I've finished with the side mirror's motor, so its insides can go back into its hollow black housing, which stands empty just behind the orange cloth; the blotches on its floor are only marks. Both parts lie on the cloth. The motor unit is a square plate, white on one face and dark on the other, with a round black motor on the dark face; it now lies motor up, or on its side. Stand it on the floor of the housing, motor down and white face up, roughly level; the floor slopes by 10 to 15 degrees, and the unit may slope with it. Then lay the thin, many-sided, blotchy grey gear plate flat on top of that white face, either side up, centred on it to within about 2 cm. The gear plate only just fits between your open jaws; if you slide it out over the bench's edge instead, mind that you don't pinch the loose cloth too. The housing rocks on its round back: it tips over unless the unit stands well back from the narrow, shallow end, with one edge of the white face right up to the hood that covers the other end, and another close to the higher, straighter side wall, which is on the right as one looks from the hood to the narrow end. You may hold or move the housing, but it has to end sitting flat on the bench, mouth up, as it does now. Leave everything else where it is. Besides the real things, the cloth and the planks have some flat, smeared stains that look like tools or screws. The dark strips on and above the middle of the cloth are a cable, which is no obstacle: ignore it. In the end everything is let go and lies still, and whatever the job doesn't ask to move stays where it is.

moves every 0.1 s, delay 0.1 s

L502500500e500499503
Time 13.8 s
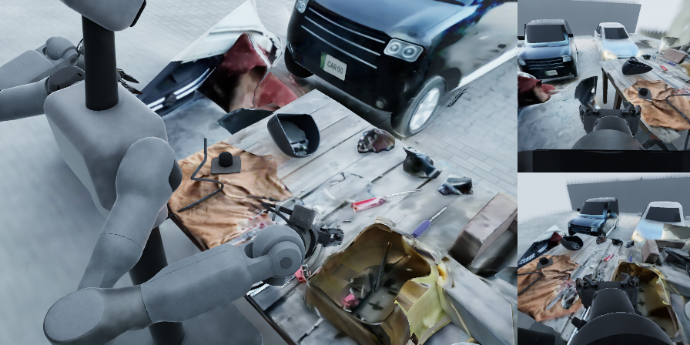C542 R538700419540557571588499452090e422667331 L386702589576559527535498406089e284668497

L509502501500503501500e500497512
L519504501500508502500e500495526
L527507500501511503500e502492538
L535510499501513504500e504489547
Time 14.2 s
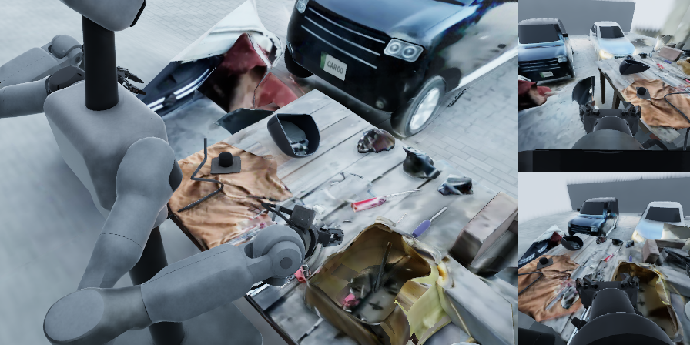C542 R538700419540557571588499452090e422667331 L392703590577561522528500404089e285666504

L542513497501516506500e509486557
L548515494501518507500e515485565
L552517489501520507500e522484568
L554520484501522507500e530482569
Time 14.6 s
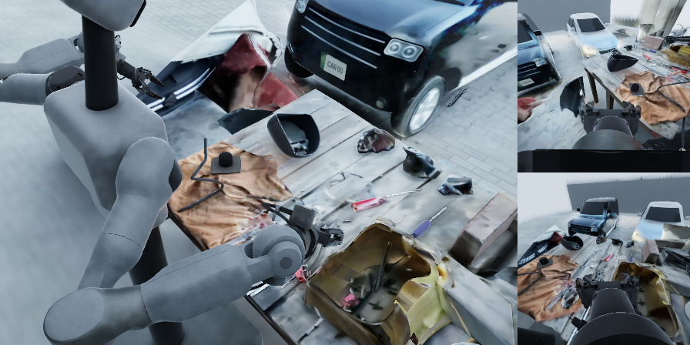C542 R538700419540557571588499452090e422667331 L410708588575566505504503400089e290661527

L555523480501522508500e538482569
L554526475502523509500e546482567
L553527470502523508500e553483562
L549528466502523508500e558484555
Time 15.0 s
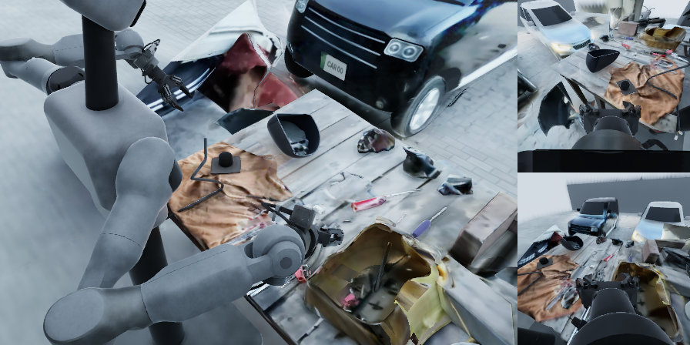C542 R538700419540557571588499452090e422667331 L433716579565574484471504404089e306654555

L545528465503522508500e562487548
L540526463503521508500e563487541
L535525464503519507500e561488533
L530523466503517506500e557491525
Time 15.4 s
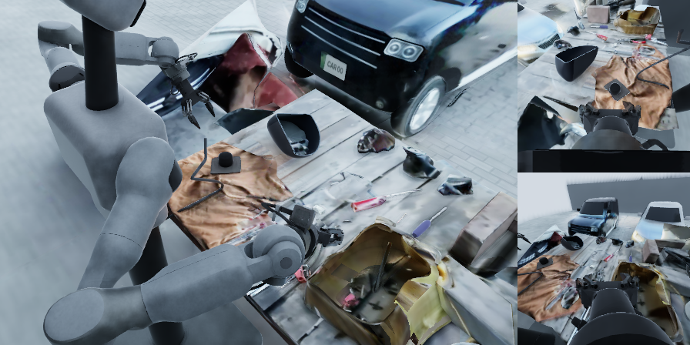C542 R538700419540557571588499452090e422667331 L451727564549582469443503418089e330648573

L523522470503515505500e550493518
L517518475503513504500e541495512
L511514482502509503500e531497508
L506508489501505502500e518498504
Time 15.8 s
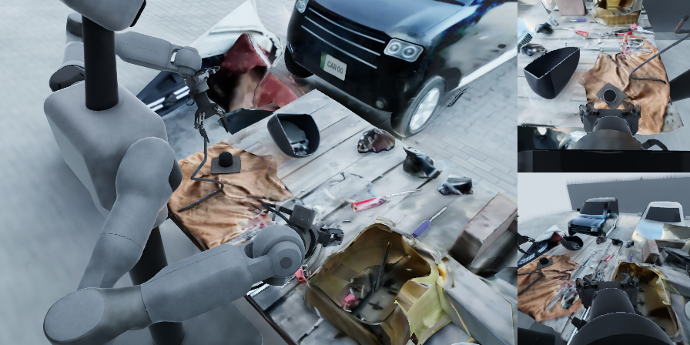C542 R538700419540557571588499452090e422667331 L460734552537586464427502431089e349645581

L502504496e507499501
hold
hold
hold
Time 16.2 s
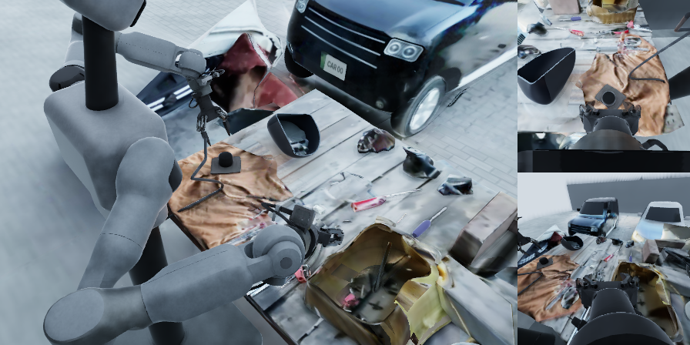C542 R538700419540557571588499452090e422667331 L461736550535586463425502434089e353645582

hold
L501506498
L503512496
L503514494
L502509496
L503509496
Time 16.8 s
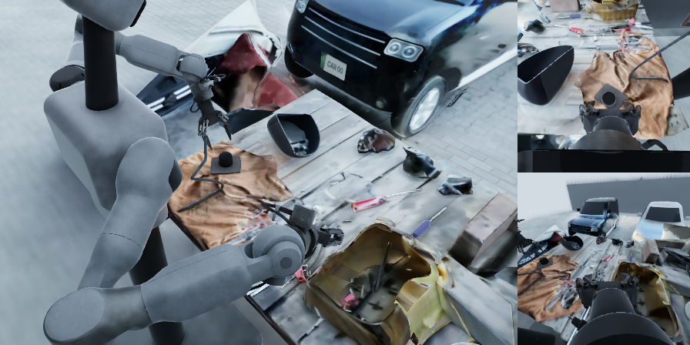C542 R538700419540557571588499452090e422667331 L462740549534587464425502434089e355646582

L504511496
L503513494
L503511495e509497501
L503510495e509496501
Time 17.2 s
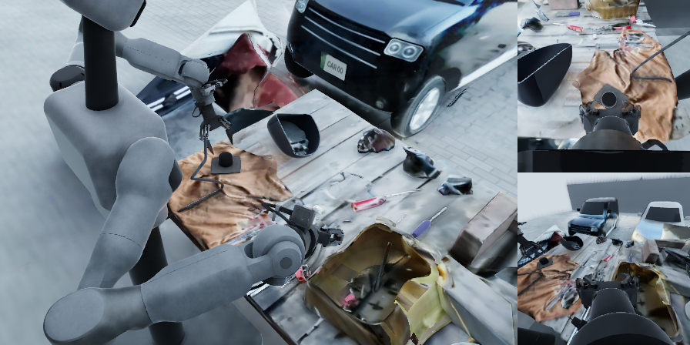C542 R538700419540557571588499452090e422667331 L463744547534587464425502433089e357647582

L503508498
L503507498
L502507497
L502507497
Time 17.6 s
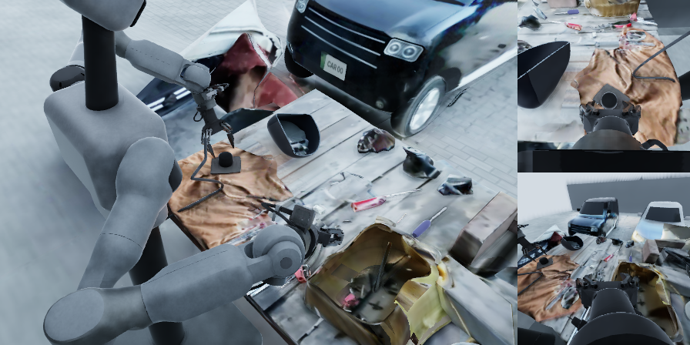C542 R538700419540557571588499452090e422667331 L465748546534587464425502434089e360647583

L502506497
L501505497
L501503498
L501503498e505495500
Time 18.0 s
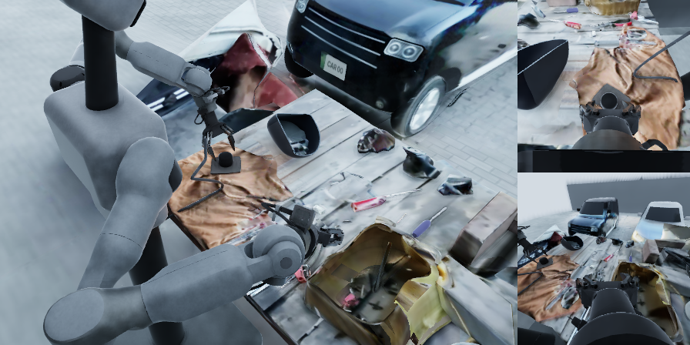C542 R538700419540557571588499452090e422667331 L465750545534587464425502434089e362648583

L502504498e505495500
L502503499
L502503499
L501503498
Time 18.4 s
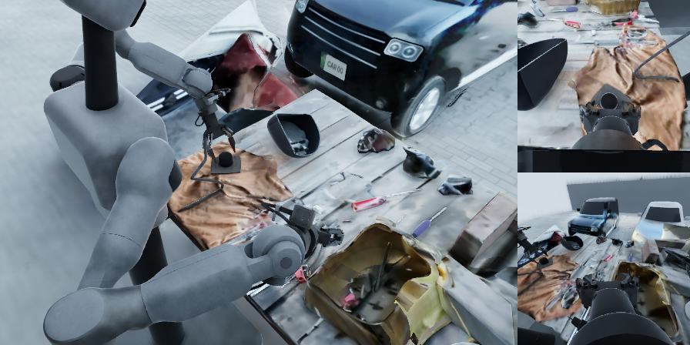C542 R538700419540557571588499452090e422667331 L466751545534587464425502434089e363647583

L501504498
L502504498
L502504498
L501504498
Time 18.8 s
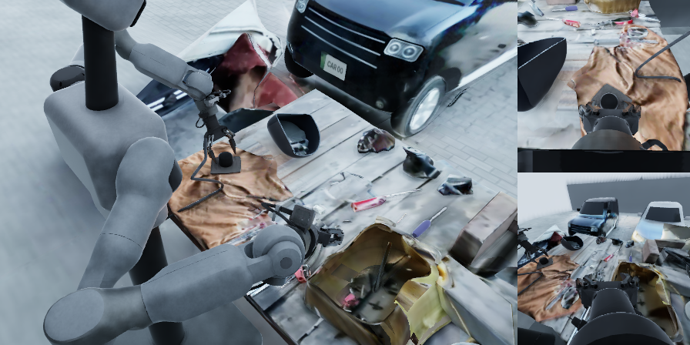C542 R538700419540557571588499452090e422667331 L466753544534587464425502434089e364647583

L501504498
L501503498
L501502498e504496500
Le503495500
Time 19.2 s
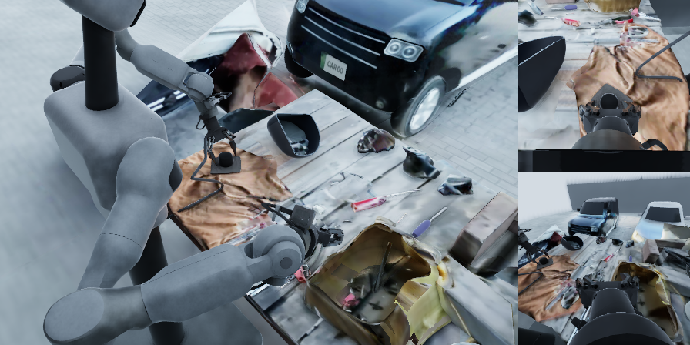C542 R538700419540557571588499452090e422667331 L466754544534587464425502434089e365648583

hold
L501498501
L501498501
L501498500
hold
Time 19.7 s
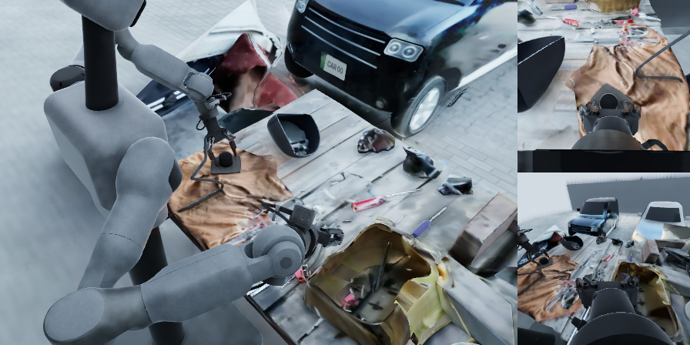C542 R538700419540557571588499452090e422667331 L466755544534587464425502434089e366647583

hold
hold
L500500500500500500460
L500500500500500500460
L500500500500500500461
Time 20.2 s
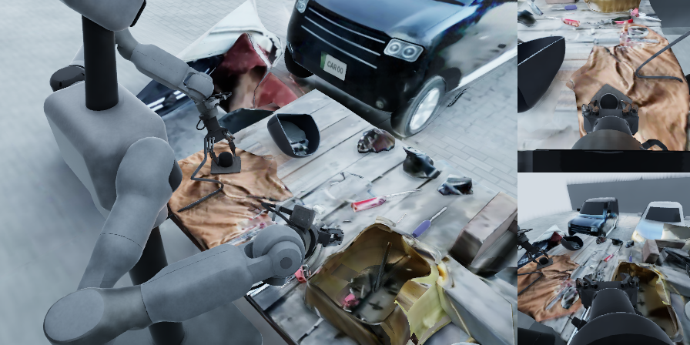C542 R538700419540557571588499452090e422667331 L467754544534587464425502434069e366647583

L500500500500500500480
L500500500500500500483
L500500500500500500483
L500500500500500500483
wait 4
L501495500
L501490500499499499490
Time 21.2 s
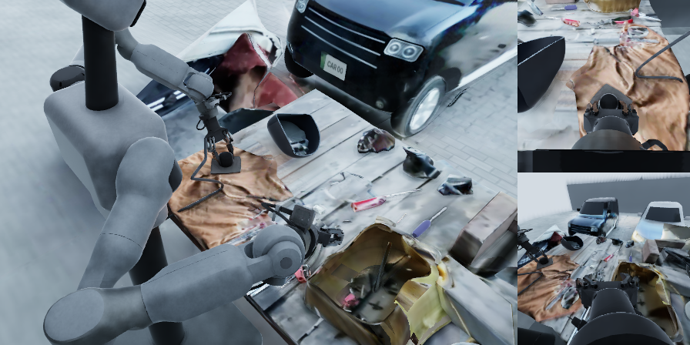C542 R538700419540557571588499452090e422667331 L467754544534587463425502434058e366647583

L505482500498497497490
L509476499497495496490
L517472499496492493490
L521472498494490491490
